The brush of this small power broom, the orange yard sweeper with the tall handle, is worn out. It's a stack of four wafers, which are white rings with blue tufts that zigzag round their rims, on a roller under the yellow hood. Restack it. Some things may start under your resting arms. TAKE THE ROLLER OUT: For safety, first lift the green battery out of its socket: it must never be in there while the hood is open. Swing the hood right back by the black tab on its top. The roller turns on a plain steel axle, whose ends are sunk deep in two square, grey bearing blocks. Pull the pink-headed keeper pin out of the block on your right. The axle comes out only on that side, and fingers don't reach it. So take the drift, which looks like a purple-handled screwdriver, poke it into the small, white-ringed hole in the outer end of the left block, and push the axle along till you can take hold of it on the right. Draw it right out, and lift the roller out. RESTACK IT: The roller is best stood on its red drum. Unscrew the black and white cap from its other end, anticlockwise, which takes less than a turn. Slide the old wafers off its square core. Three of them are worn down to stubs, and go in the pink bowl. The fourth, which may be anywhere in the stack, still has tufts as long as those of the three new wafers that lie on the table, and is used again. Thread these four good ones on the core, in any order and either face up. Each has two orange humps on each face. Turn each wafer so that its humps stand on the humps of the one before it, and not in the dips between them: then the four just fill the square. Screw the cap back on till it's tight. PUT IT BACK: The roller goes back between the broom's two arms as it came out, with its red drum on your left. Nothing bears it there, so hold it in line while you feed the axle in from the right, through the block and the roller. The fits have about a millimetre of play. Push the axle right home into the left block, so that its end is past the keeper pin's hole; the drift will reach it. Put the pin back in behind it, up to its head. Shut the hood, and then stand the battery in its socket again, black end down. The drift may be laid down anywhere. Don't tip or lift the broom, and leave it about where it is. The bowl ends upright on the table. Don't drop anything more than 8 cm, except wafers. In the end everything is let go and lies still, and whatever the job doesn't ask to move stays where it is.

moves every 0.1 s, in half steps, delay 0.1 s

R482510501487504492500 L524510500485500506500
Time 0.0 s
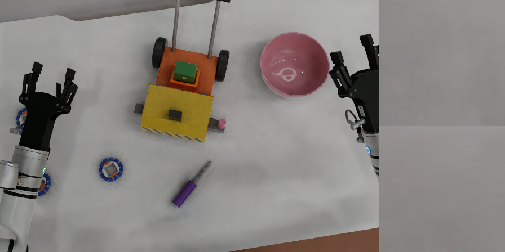C576 R564670324458453578583516554059e579668232 L439692321521486597596485477059e433667204

R463520502474508484500 L551520500472502510500
R454524499469514479500e470510349 L558522493468502513500
R456518497470514483500 L552524494466500513500
R460524496470512483500 L552520494466500513500
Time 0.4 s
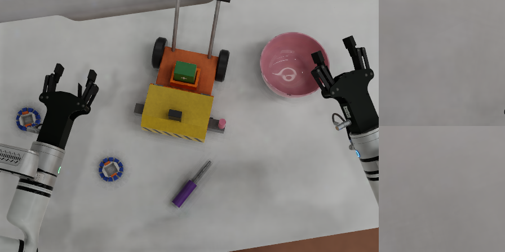C576 R556674325458472586587515547059e573670212 L449696322523506597597487478059e432667195

R464524498470512483500 L553522496466500513500
R460526498469512481486 L555520497467502515500
R462526496469512481486 L559518499467504515500
R465524492471512481492e558478469 L559516499468504513500
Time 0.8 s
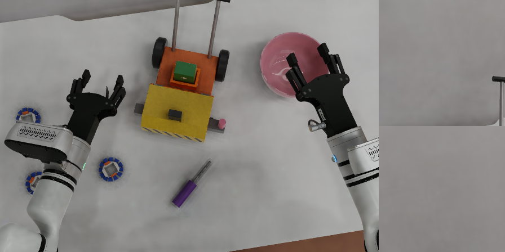C576 R547679325464497593592514536050e574667198 L461701321522533592598490480059e426664195

R467526491471512481500e605478505 L559516499468502513500e489490581
R466530484466510486500 L561516500468502513500e508492590
R468520485471510481500 L569516499466504509500
R467526480468508485500 L569514499468504511500
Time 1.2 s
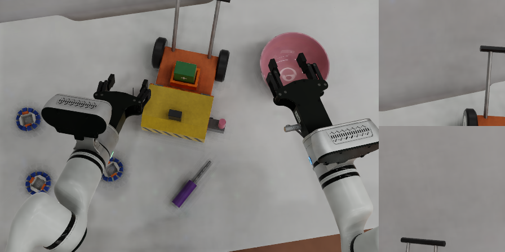C576 R540684323473523594596510525046e590663200 L472706320518556580598494482059e423661212

R465528478465510488500 L567514501468504511500
R467528477467512491500 L567518499466504511500
R464526472467512493500 L565518500466502511500
R469526467466512495500e430522570 L567516499468504511500e567444600
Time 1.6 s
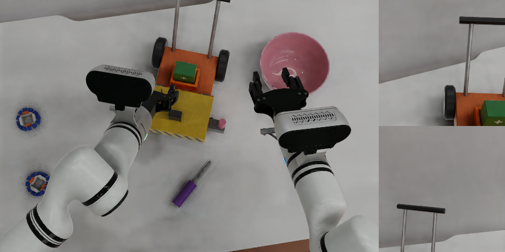C576 R534690318484547587599504516046e588667216 L485710320514576564598497481059e432656233

R471526465466512497500e430512572 L569516497468504513500e572432595
R476528462466512495500 L538506502482502509500
R476528458466512497500 L516496501
R478528458468512497500e448490569
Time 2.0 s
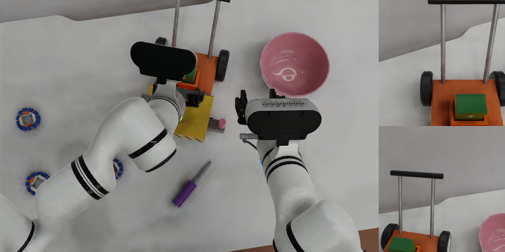C576 R529697310494568574600503505046e573670229 L495713320510586550598500480059e444647247

R484524463474510498500e470482572 Le490484513
R490518472480508497500 Le488480514
R498508486488504496500 L499498504
R494508487490502498500e495488530 L500500500
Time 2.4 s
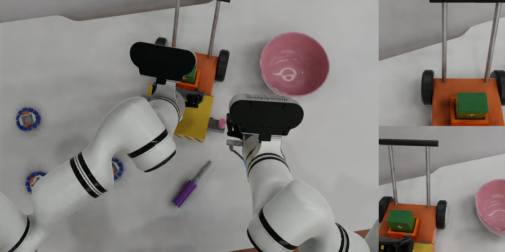C576 R526701304500579561600502498046e565667239 L495713319510586549598500480059e443645249

R497510483490504500500e499488532
R500508486490504498500
R500508488492504499500 Le490480513
R496508487492504499500e498488526 Le490478515
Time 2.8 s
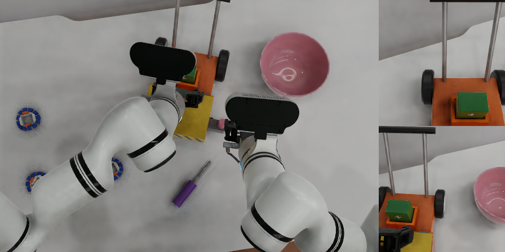C576 R526703301502583556600501495046e564665244 L495713319510587549598500480059e442645249

R496508487492504499500e503484533 L497498504
R499506492492500497500
R499506492494502499500
R499504496
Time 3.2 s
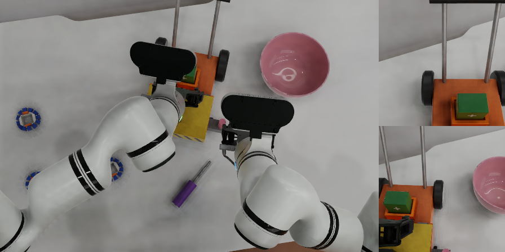C576 R525704298504586551600500492046e563664248 L495713320510586549598500480059e441643250

R498502498e506492515
Re506492515
hold
hold
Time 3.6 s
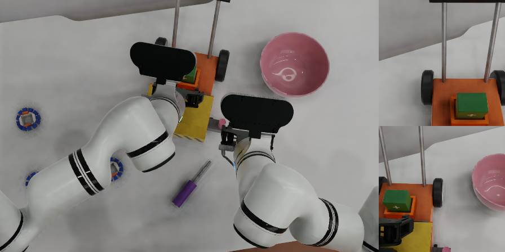C576 R525705298504586550600501492046e564663250 L495713319510586549598500480059e441642251

hold
L504508527
L509516546
L513514547
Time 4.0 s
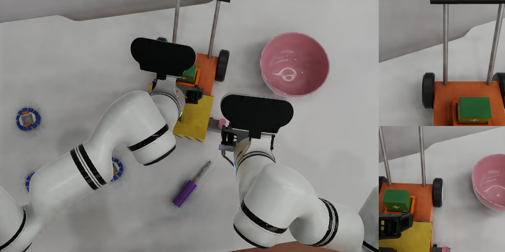C576 R525705298504586550600500492046e564663250 L494714323509586549598501480059e443641251

L511508522
L508512515
L508518515e515486510
L508518515e515484510
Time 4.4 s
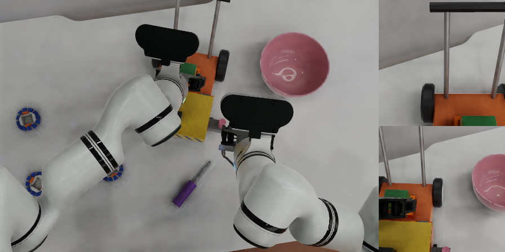C576 R525705298504586550600500492046e564663250 L496717329509586549598500480059e448640253

L504512515
L503514509
L506514503
L506514503
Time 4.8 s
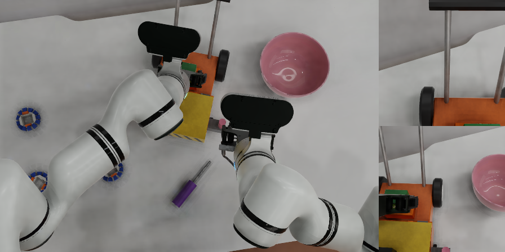C576 R525705298504586550600500492046e564663250 L496720331509586550598500481059e450638254

L505514505
L505514505
L506508503e507488507
L504502499498500500460e501488506
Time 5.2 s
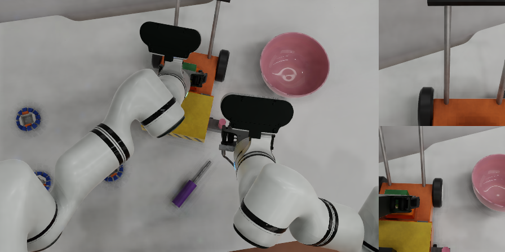C576 R525705298504586550600500492046e564663250 L497723333510586550598500480059e452638254

L500500500498502500460
L500500502500500500460
L500500500500500500460
L500500500500500500460
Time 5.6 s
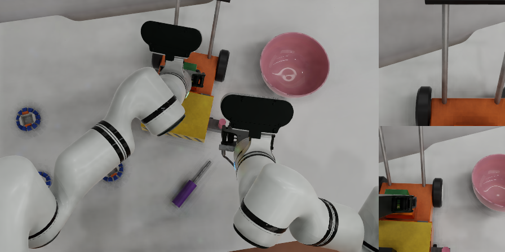C576 R525705298504586550600500492046e564663250 L497723333510587549598500480042e453637255

L500500500500500500460
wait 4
L500480500
L500460500
Re510486524 L498448502
Re513482530 L496448501
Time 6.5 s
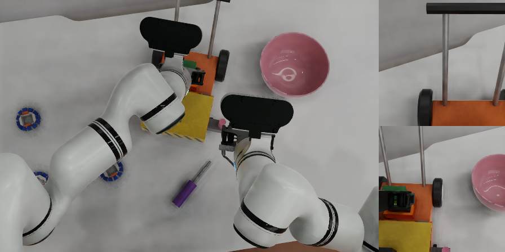C576 R525705298504587550600501491046e564663250 L497718332510587549598500480042e451635256

L485464504
L475480502
R475500514498504500500 L459494502
R450500533498506500500e465462551 L447500502
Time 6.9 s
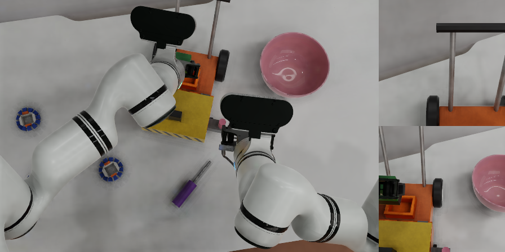C576 R525705299505587550600500491046e564660253 L493711333510587549598500480042e446633257

R433498540500504502500e457454556 L441500503
R461496530 L462500500
R459496518502504500500 L457500501
R443500515500508500500 L443500501
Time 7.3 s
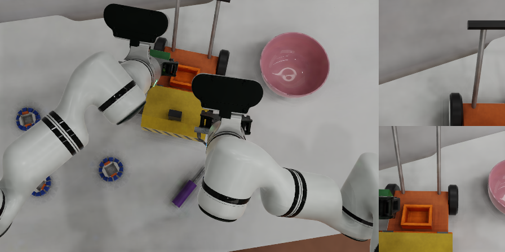C576 R515705305507587549599499488046e556654260 L484711334510587549598500480042e438633255

R432496517502506502500e447454530 L424502504
R440506511e457454530 L427508502
R446514508502504500500 L431516501
R457516503 L441516501
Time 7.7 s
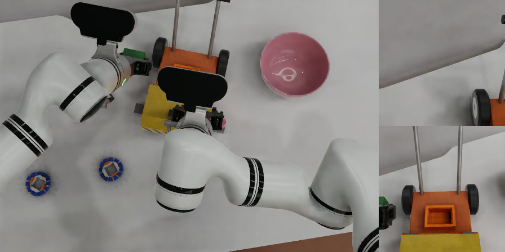C576 R503707307508587549599499485046e547648263 L470712334510587549598501479042e429633252

R460530500500504502500 L451534502
R462548500500506502500e467476501 L459552502
R466544499e470468509 L466552497
R481528505502502500500 L474552496
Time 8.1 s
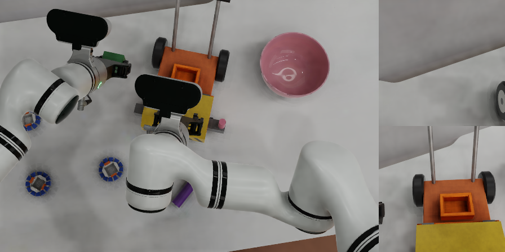C576 R495715306509587548598499483046e539646262 L460720335509587549598501480042e426636249

R492520511 L478552498
R493518507 L479552495
R493510503 L488530496
R497512506e492478513 L496526497
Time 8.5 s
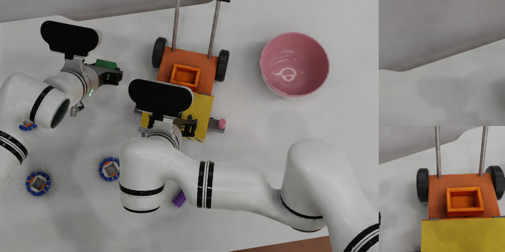C576 R493720307510587549598499483046e537643262 L455729335509587549598501480042e427640248

R498514510e494476513 L498526500
R503510519 L498526498
R503508517502506502500 L500520500
R502506511 L502516498
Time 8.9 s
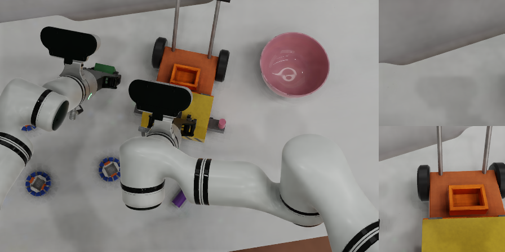C576 R493723308510587549598499483046e536641263 L453734335509587549598501480042e429641247

R501502506e494478511 L504508501
R501498506500504502460e494474515 L504508501
R501498504498504502460 L504510501
R503498505500504502469 L506512501
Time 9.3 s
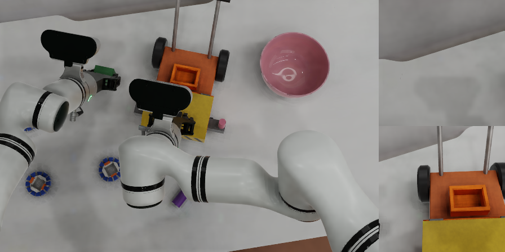C576 R492724309509587549598499483029e535639264 L453736335509587549598501480042e431642247

R504498503500504502475 L506512501
R504498503500504500475e496482510 L506506501500500498518
R504498503500504500475e497484508 L506500501500500498518
R504498503 L504500499498500500515
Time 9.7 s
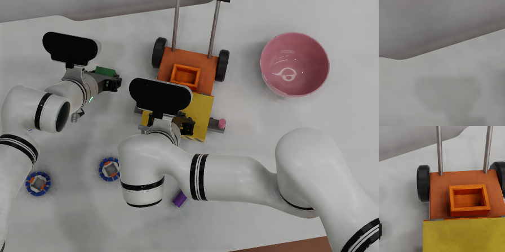C576 R492724309510587549598499482026e535638265 L453738335510587549598501480049e433643248

R504498503 L504500499
R504498503 L506500499
R504498503 L504500499
R504498503
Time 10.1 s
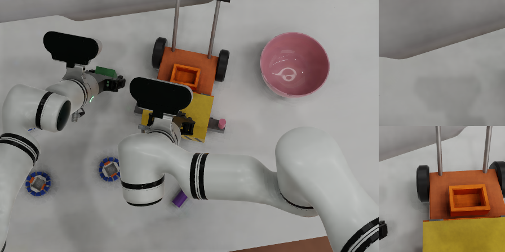C576 R492724309509587549598500481026e535637265 L453738335510587548598500480058e433643248

R504498503
hold
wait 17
R503490507500500500506 L496476485
R506480511498500500500 L493450468
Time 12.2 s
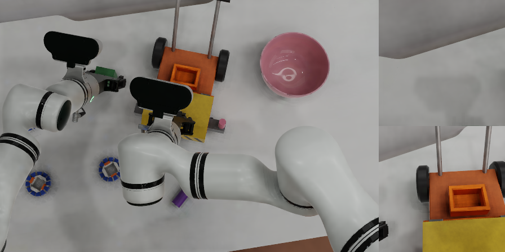C576 R492724309509587548598500481026e535637265 L454737334510587548598500480058e432642247

R504482511 L481464477
R504482513498502500500 L480482471499504504500
R506478515496500499500e503472519 L489484454496504501500
R505478517496500501500e505468519 L487490439493508503495
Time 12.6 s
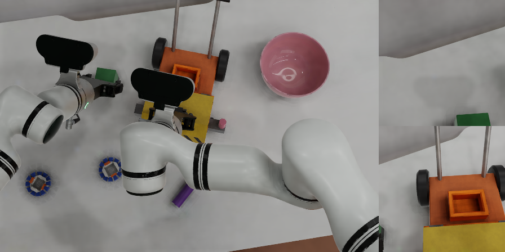C576 R493721310509588546598500481026e536635267 L453730328511587548598500478058e421641243

R505482519 L483498430491510507495
R505484519498500500500 L485504427491510507492
R507484519 L487502429491510505492
R507486521498502500500 L485502427491510505492
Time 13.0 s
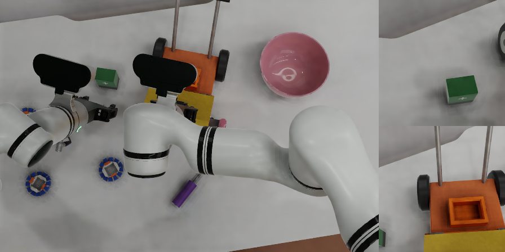C576 R493718313508590543598500481026e537630270 L452729314511590541596502471051e413639238

R507486521 L486502425491510505492
R505490517 L489502454493504503492
R505490517500500500500 L489500456493504503492
R507490521e501478508 L493500440493510503494
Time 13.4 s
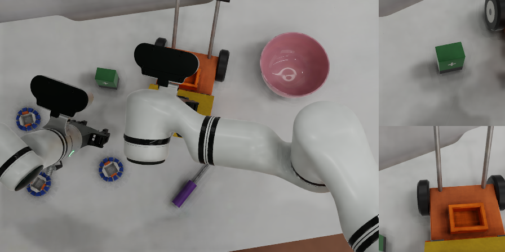C576 R493716315508591541598500481026e537629271 L450729302511593536593502465040e408638233

R506488525498502500500e501476508 L490504423491510505500
R506490523 L490502452493504503500
R506492523 L491500456493506503500
R506492523500500500500 L491500440491510505500
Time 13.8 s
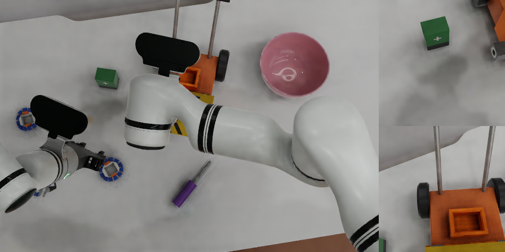C576 R494715317508592539598499481026e537626272 L450729290511595530591502459036e404636229

R507492530 L490502423489510504500
R508492526 L491502454495506503500
R506496523500500500500 L491502454495506503500
R508496526 L491500440493508503500
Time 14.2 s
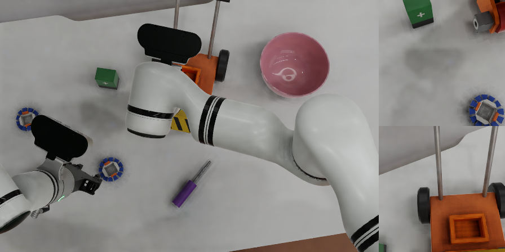C576 R494714320508592538598499481026e537625272 L449729279511596525588503452036e400634225

R508496528500502502500 L490502425489508504500
R505498517 L491500456493504503500
R504498511500502500515 L494500487
R505498507500500500515 L496500499
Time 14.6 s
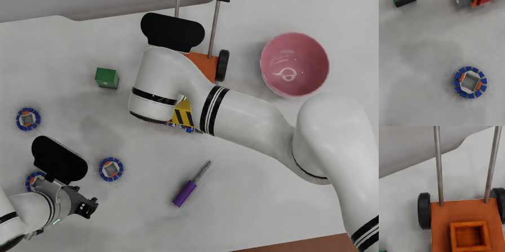C576 R495713323507593536598500480028e536624272 L448729268510598519585502448036e398633222

R500500502500500500510
R492500501
R490500498
R490500498
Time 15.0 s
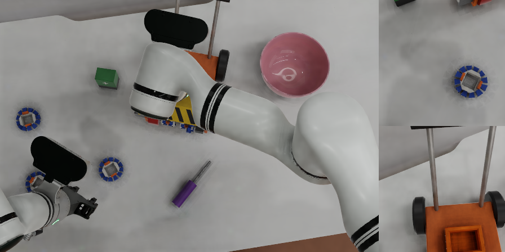C576 R497713324509593536598499479040e536624272 L447729268510598519586502448036e398633222

R492502499
R494474487
R494444477
R497446483
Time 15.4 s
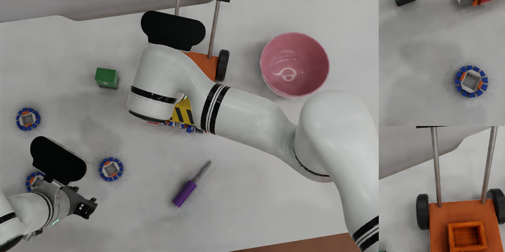C576 R495710322508593536598500480040e537623273 L447729268510598520586502448036e398633222

R496466475
R494476461
R489496444
R488512437
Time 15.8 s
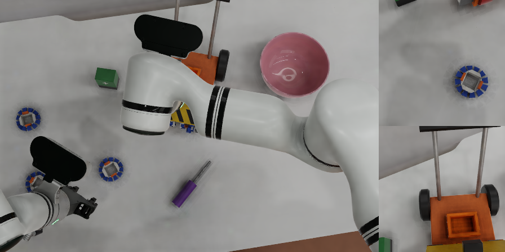C576 R494703315507593537598500480040e538620275 L447729268510598520586502448036e398633222

R492518446
R492524450
R493534444e485512490
R494526459e489502494
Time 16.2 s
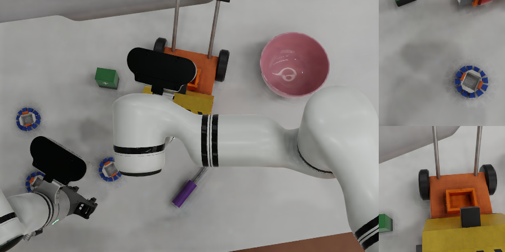C576 R491707303508593537598500479040e537622273 L447729268510598520586502448036e398633222

R494534475
R496554477
R498544477
R500528490
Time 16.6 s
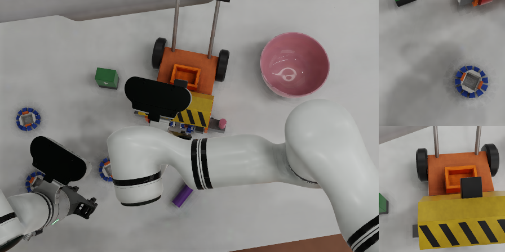C576 R490715297508593536598500480040e535626271 L447729268510598520586502448036e398633222

R500526498
R504526503
R504518515
R507498521502500498500e499484506
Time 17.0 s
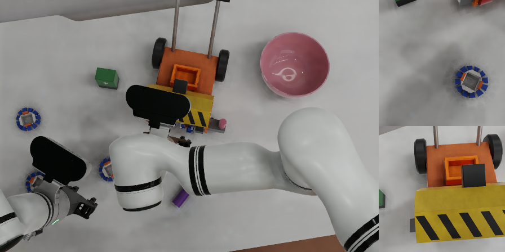C576 R490720297507593536598500480040e534628270 L447729268510598520586502448036e398633222

R505484519e498474510
R502470523506500501500
R504464525506500499500
R507464530507500497500
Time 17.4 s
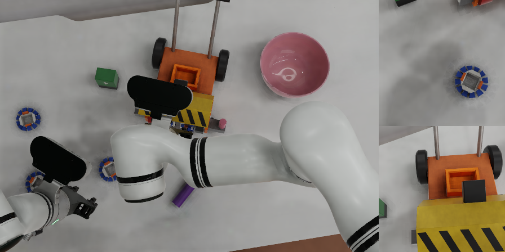C576 R491716301508592538598500481040e535624271 L447729268510598520586502448036e398633222

R507464532506500499500
R510468536506500499500
R510470540506502499500
R509474542506502499500
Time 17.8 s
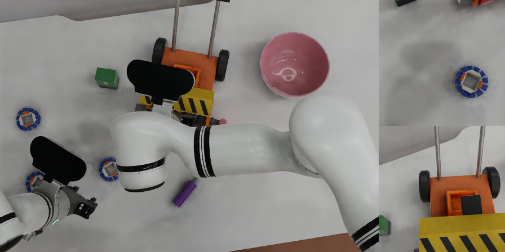C576 R492710307508590542598500481040e536621273 L447729268510598520586502448036e398633222

R511476544506502499500
R509482542506502499500
R508488538
R505492531504500499500
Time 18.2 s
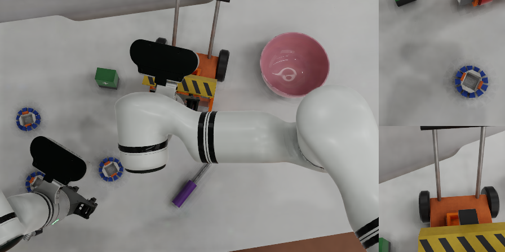C576 R494706315509589546598500481040e537619274 L447729268510598520586502448036e398633222

R506494527
R504496523504500501500
R505498521
R505498517
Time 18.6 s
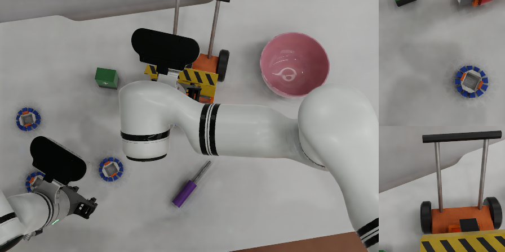C576 R495705319509588547598500481040e537618274 L447729268510598520586502448036e398633222

R505498517502502498500
R505498517
R504500515502500498500
R503500509
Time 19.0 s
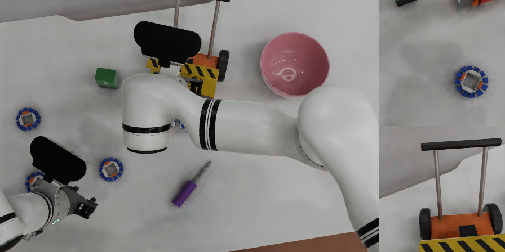C576 R495705322510587548598500480040e537618274 L447729268510598520586502448036e398633222

hold
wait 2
R497500479502498500500
R495500457502496500500
R509500455504486501500
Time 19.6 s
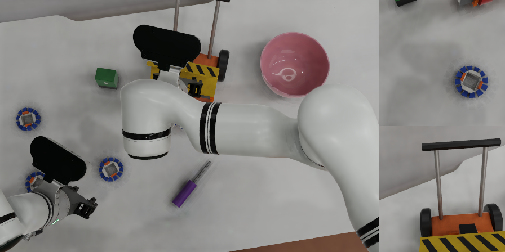C576 R495705320509586549598500481040e538618275 L447729268510598520586502448036e398633222

R525498470508478501500
R536500479508476499500 L531500499498504502500
R533500485510476502500 L559498499495506503500
R530500491508478501500 L573496500496508501500
